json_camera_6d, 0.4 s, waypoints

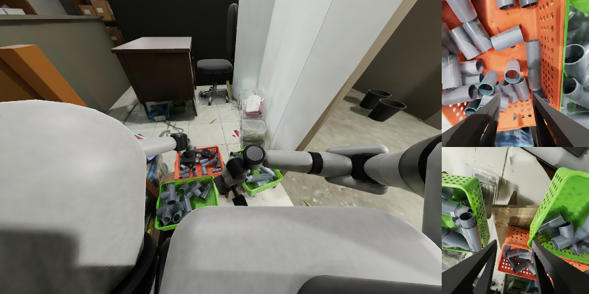R 31 171 547, 3 49 87, -90 39 -19, 45. L -165 97 700, 0 69 73, 1 73 -69, 42. Base. Camera 700, 1 -69 -72
{"right": {"position": [0.031, 0.171, 0.547], "rotation": [0.436, 0.775, -0.457, -0.899, 0.394, -0.190], "gripper": 0.045}, "left": {"position": [-0.165, 0.097, 0.700], "rotation": [1.000, -0.005, 0.011, 0.011, 0.728, -0.685], "gripper": 0.042}, "base": [0.000, 0.000, 0.000]}

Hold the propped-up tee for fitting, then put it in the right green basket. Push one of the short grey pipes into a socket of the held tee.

{"right": {"position": [0.010, 0.178, 0.550], "rotation": [0.476, 0.768, -0.429, -0.878, 0.438, -0.191], "gripper": 0.046}, "left": {"position": [-0.166, 0.105, 0.714], "rotation": [1.000, -0.005, 0.011, 0.011, 0.723, -0.691], "gripper": 0.042}, "base": [0.000, 0.000, 0.000]}
